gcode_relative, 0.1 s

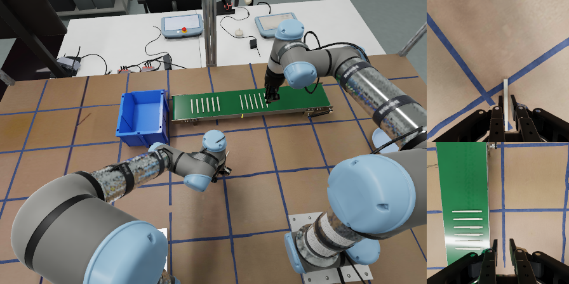R 563 -217 228, 0 0 -100, -100 0 0, 22. L 333 27 34, -1 0 -100, 54 84 0, 16. Camera 9 54 946, 46 -3 -89, -10 -100 -2

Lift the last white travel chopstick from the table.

T1 G91 G1 X0.0 Y0.0 Z0.0 A0.0 B0.0 C0.0 S21.7
T2 G91 G1 X0.0 Y0.0 Z-1.6 A0.0 B0.0 C0.0 S16.1
